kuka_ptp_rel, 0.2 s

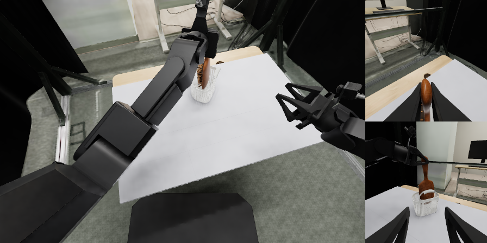R joints 3 52 20 -98 -42 25 -18, 501 -247 220, 71 70 7, 71 -71 0, 50. L joints 35 -1 -39 84 20 19 -38, 696 -48 260, 86 -40 -31, -39 -92 7, 13. Torso joints 120. Base. Camera 217 25 572, 49 2 -87, 0 -100 -2

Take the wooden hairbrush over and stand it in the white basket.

R: GRIP(49.8)
L: PTP_REL {A1 -0.27, A2 -0.34, A3 -0.82, A4 -0.46, A5 1.24, A6 0.24, A7 1.36}
L: GRIP(0.0)
